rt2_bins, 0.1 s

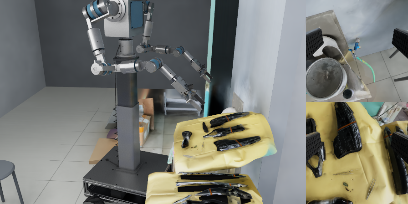R 634 -396 265, 75 1 -67, 0 -100 -1, 92. L 563 396 201, 73 1 -68, -1 -100 -3, 92. Base. Camera 870 -1872 834, -32 88 -34, 94 34 0

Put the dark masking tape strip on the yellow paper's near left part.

0 128 128 128 128 128 128 4 128 128 128 128 128 128 3 131 130 128
